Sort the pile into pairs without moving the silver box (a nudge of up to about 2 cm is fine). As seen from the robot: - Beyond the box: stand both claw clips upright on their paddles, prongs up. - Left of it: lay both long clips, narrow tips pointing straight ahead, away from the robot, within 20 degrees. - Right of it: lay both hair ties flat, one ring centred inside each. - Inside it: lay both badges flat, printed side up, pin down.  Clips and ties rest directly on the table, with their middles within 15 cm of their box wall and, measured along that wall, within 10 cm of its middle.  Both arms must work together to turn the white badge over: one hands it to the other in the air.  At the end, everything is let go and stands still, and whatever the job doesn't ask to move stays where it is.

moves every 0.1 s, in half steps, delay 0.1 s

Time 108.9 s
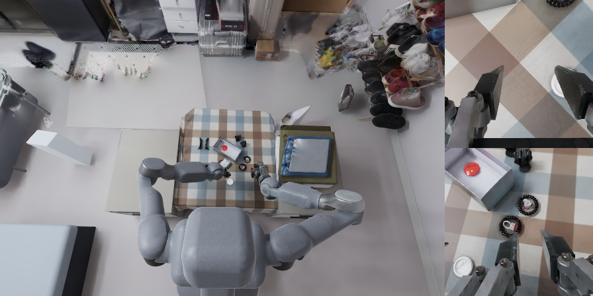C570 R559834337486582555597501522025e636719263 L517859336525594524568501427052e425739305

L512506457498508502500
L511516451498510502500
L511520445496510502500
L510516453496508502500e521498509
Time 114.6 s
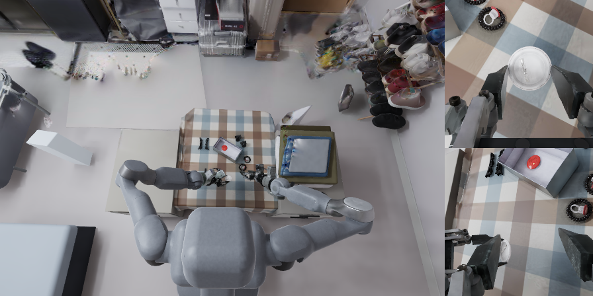C570 R542827329445571544583551521061e640715255 L518847322566573519539488409043e405729299

R483494489493502520500 L475454489505508478490
R477494483493500524500 L477458489505510476490
R467486482492498534500e497520490 L475452489506512470490
R465488476488500537500e496526492 L460458494508510470490
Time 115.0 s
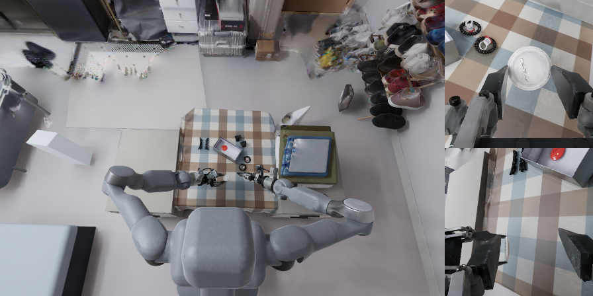C570 R535823325431561540571568518061e640716254 L514835320580557516529486405043e394727291

R465488478488500537500 L461460490508512468490
R461488476490500537500 L463458490508514468490
R463490478490500537500 L462458496508512470490e476524457
R463490476488498537500 L464456498508510468490e479534453
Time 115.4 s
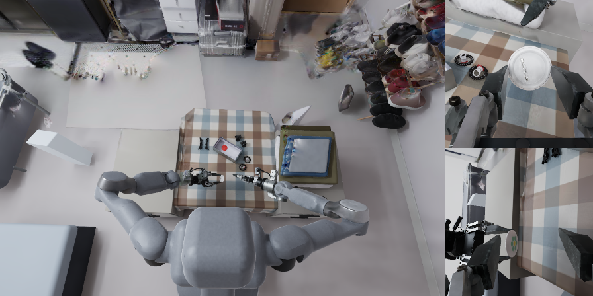C570 R527819321417542536549586513061e639722254 L508825317593535510516486402043e388727284

R463492476488498537500 L464454498510510465490
R461490478488500537500 L464458498510510467490
R459490476488500537500 L464460498508512470490e495564436
R455488474490498537500 L470470500507508476490
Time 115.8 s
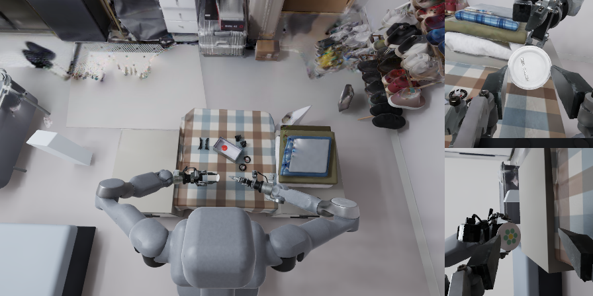C570 R519815317408520533524597506061e635730257 L502814315599510502503490401043e386734277

R455490476490498535500e470560502 L474478509505500482490
R471496486493500520500e480542495 L486490505504500492490
R476496491493502522500 L496498502
R474490495491500526500 Le503522476
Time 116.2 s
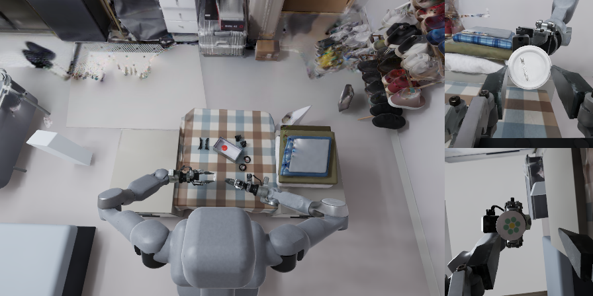C570 R512812313405502531502600500061e630739258 L498810316600499500500493400043e386743268

R472498493493498522500 Le502528470
R480498499495500520500
R482498503493500520500
R484500503493500516500
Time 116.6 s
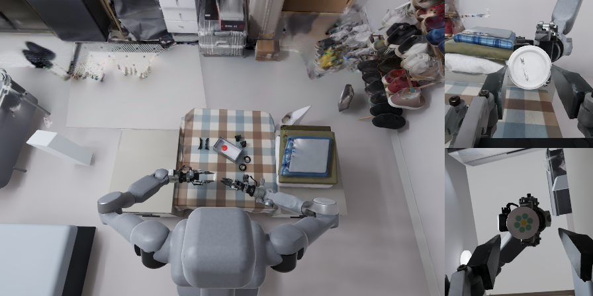C570 R507810312406488531486599496061e624747260 L498810316600500500500493400043e386746264

R486498503495500514500 L502502496e507524476
R486498503497500514500 Le507528472
R486500505497500512500 L500498504
R486500507497500510500
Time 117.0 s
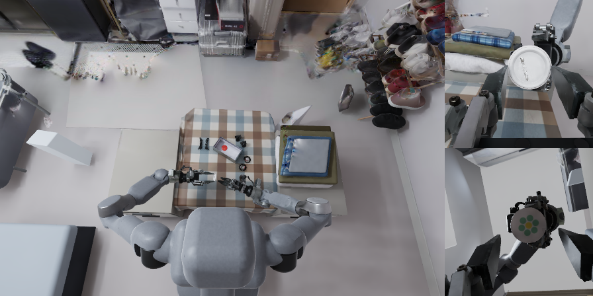C570 R504809313407479531475597492061e619752261 L498810315600500500500493400043e386748260

R494500504498500506500
Re495510490 Le505512490
Re501506488 Le505512490
hold
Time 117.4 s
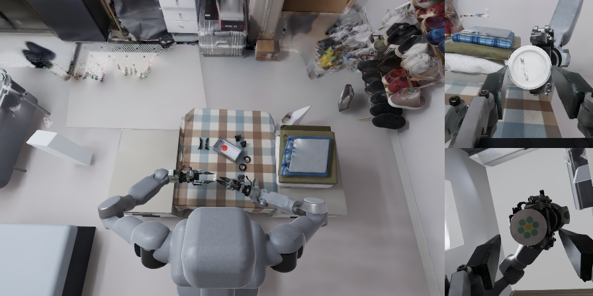C570 R503809314408475531471595491061e617755261 L498810315600500500499493400043e387749259

hold
hold
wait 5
R490496503
R482494507
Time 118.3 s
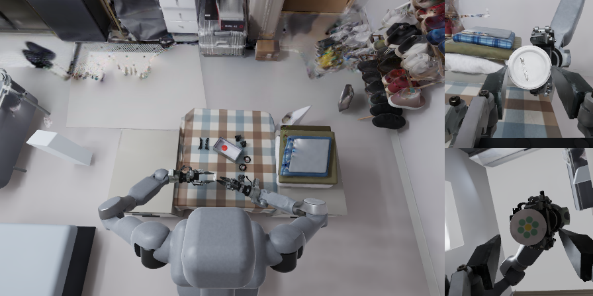C570 R503810314408476531472596491061e617755260 L498810316600499500500493400043e387750259

R478490509
R478488509
R480488507
R488490505
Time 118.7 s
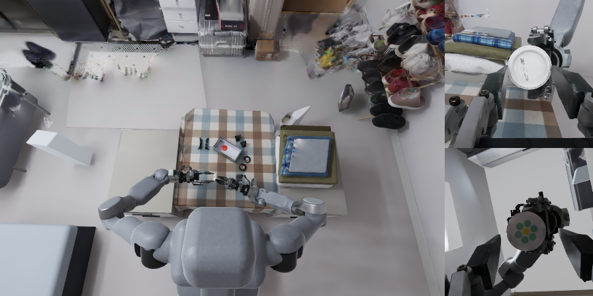C570 R500809315408476531472596491061e616755261 L498810316600499500500493400043e387750259

R488492505
R486492507
R484490507
R490492507500500502469
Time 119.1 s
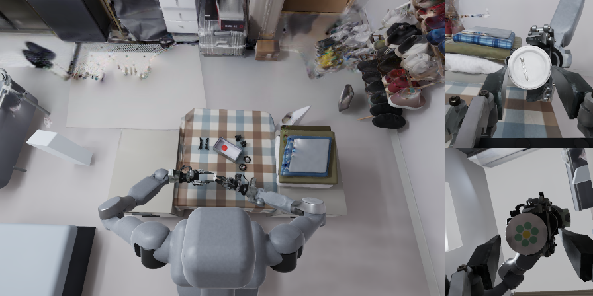C570 R498809315408476531472596491061e615756261 L498810316600499500500493400043e387750259

R494494504500500502469
R496494502502500500476
R496496502502500500488
R496496502500500500488
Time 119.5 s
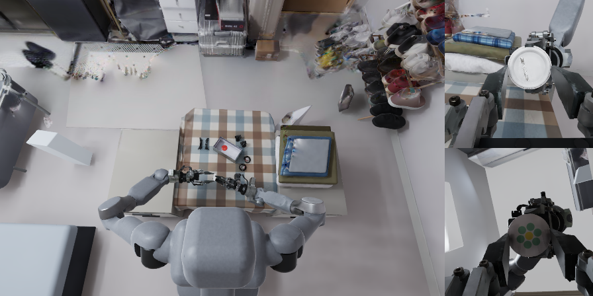C570 R497808316408476531472595491043e615756261 L498810316600500500500493400043e387750259

R498496502500500500488
R498496502
R498496502
R498496502
R498496502
R498496502
R498498502
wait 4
L502500498500500500516
L502500498500502500516
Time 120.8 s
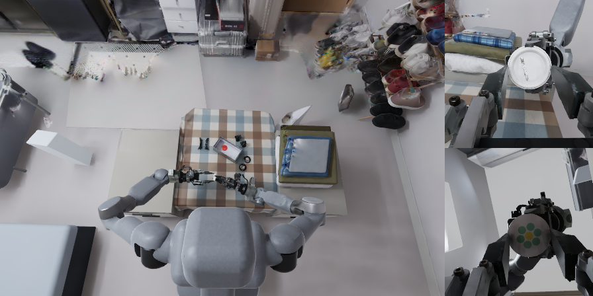C570 R497808316408476531472596491043e615756262 L498810316600500500500493400044e387750259

L500500498500502500513
hold
L496502506
L496502504
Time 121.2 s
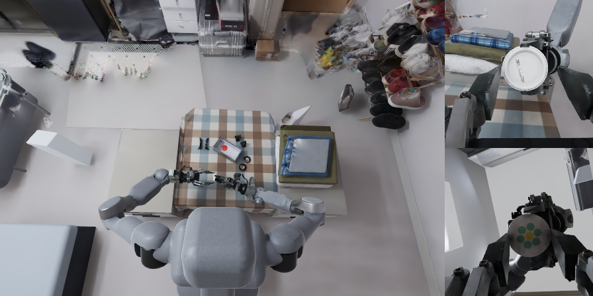C570 R496808316408476531472595491043e615756262 L499810315600499499499493400057e387750259

L498502504
R512504495 L480500503
R522506491 L460500502500498504500
R522516503499500490490 L436504503501498516500
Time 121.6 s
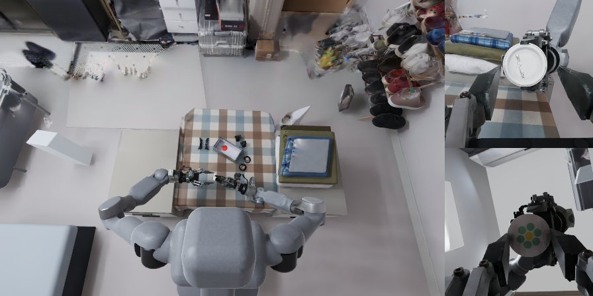C570 R498807316408475531471595491043e615755262 L496810315600499499499492400058e386749258

R515524515499500482490 L426502504501500524500e462464464
R509512520499500486490 L448496505501500518500e474478465
R512516529499502480490 L448492505501498516500
R514530539496502468490 L438500497501500522500
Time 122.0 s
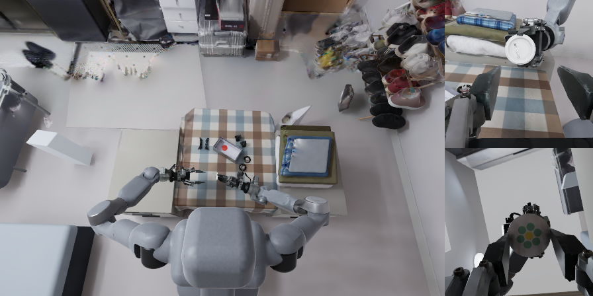C570 R501812318406486532482598490043e618752262 L484811316599513499500492400058e380743253

R514516533499500478490 L450498505503500516500
R512512535501500478490 L470494506503500510500
R514530541498500466490 L474496499501500512500
R521530553498502462490e522470503 L476498503501498510500e491488482
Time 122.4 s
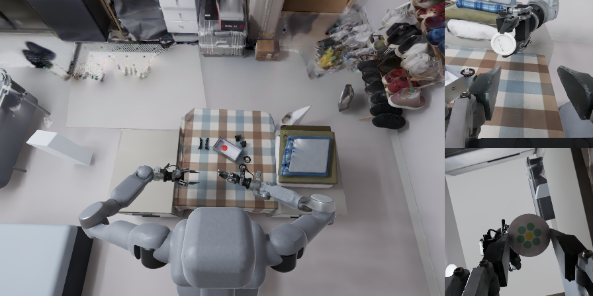C570 R503818325406506532502599488043e622747263 L475811315597524499501493400058e376737251

R521526555498502464490e516474503 L492496502e499504486
R519528553498502464490 L502498498
R519528555498502462490
R517526555498500462490
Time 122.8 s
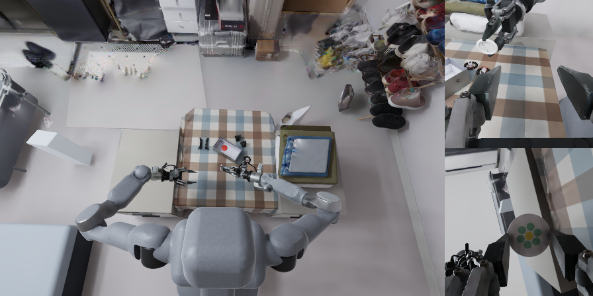C570 R508827336412532533529595485043e625741265 L473811316596527500502493400058e375736249

R517524555498500462490
R515526555500500462490
R513528553500500464490
R513530551498500464490e476502533
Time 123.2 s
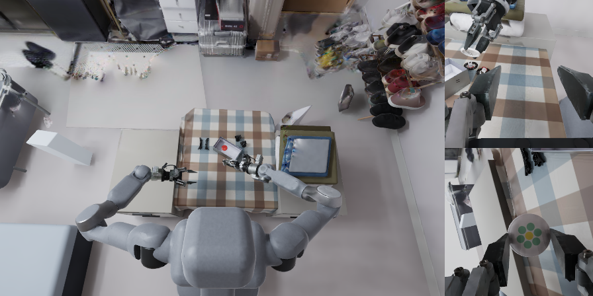C570 R512834346425557533554582483043e624738271 L473811316596527500502493400058e375736248

R515532553498502462490e470506536
R515530555498502462490
R513528557498500462490
R515530557498500462490 Le504510492
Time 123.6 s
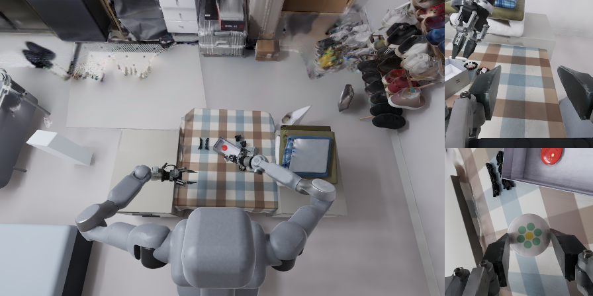C570 R517842356444576532575564481043e617738279 L473811316596527500502493400058e375736248

R517532555498500462490 Le504512492
R517536557498502464490
R519540561498502466490
R514530545499500476490
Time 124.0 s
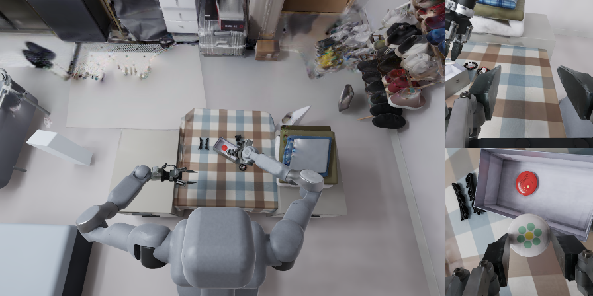C570 R521849367466589531588542479043e606739289 L473811316596527500502493400058e375737247

R516532543499500472490e436516531
R525542549496502464490e416520537
R508538540496502462490
R507532528498502460490
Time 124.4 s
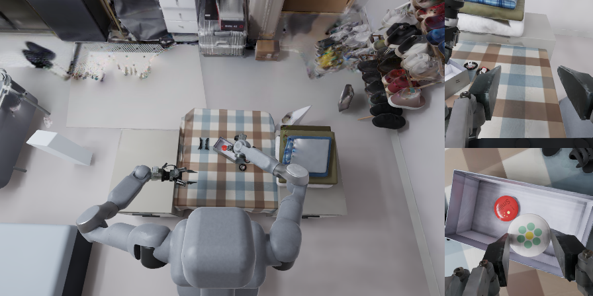C570 R525856376486595529595521477043e592742297 L473811316596527500502493400058e375737247

R503540516499500472490
R498548506499500484490
R508552498497500488490
R504544494497500490490
